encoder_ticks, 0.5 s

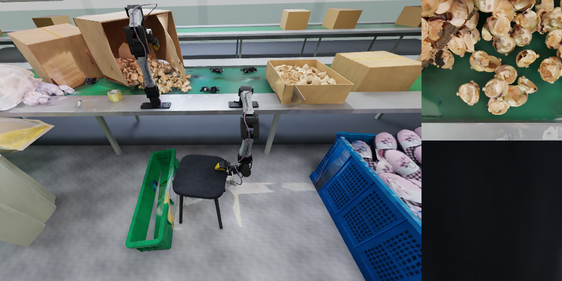R joints 178 193 94 46 78 -38, -356 -124 403, -9 98 -16, -2 16 99, 93. L joints 14 78 98 -84 6 11, 273 351 983, 45 1 -89, 2 -100 0, 94. Camera -1021 -105 1273, 75 2 -67, 1 -100 -2
4073,4245,3117,2576,2939,1614,93,2205,2933,3162,1091,2111,2178,94

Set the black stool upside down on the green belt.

4073,4243,3125,2570,2942,1619,94,2205,2933,3162,1091,2111,2178,94
